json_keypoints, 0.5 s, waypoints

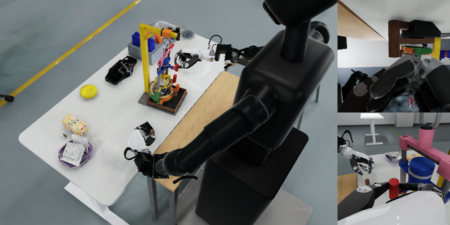R 453 -7 254, 24 95 -22, 97 -24 2, 15, tips -15 126 190, -16 169 200, -26 128 150, -48 134 143, -69 139 137. L 389 265 85, 11 -97 -20, 99 11 0, 26, tips 58 132 192, 60 181 201, 60 135 146, 80 139 136, 101 145 128. Camera -145 775 1143, 40 -48 -78, -77 -64 0
{"right": {"points": [424.4, -120.1, 280.0, 436.2, -2.4, 253.4, 469.7, -10.7, 254.2], "thumb": [-14.8, 125.9, 190.3], "index": [-16.4, 168.8, 199.6], "middle": [-26.3, 127.5, 149.7], "ring": [-47.7, 133.9, 143.5], "little": [-68.8, 139.3, 137.3]}, "left": {"points": [375.6, 381.5, 109.2, 411.2, 267.1, 85.5, 365.9, 262.1, 85.4], "thumb": [57.5, 132.1, 191.5], "index": [60.1, 180.6, 200.9], "middle": [59.8, 135.4, 146.1], "ring": [79.7, 139.3, 136.2], "little": [100.6, 144.6, 128.3]}}

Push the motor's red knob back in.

{"right": {"points": [433.5, -117.2, 280.5, 452.3, -1.3, 253.9, 471.7, -6.1, 254.3], "index": [-16.4, 168.6, 199.5]}, "left": {"points": [375.4, 381.3, 109.1, 413.6, 267.2, 85.4, 363.4, 261.6, 85.3], "thumb": [57.5, 132.5, 191.4], "index": [60.1, 180.0, 200.9]}}
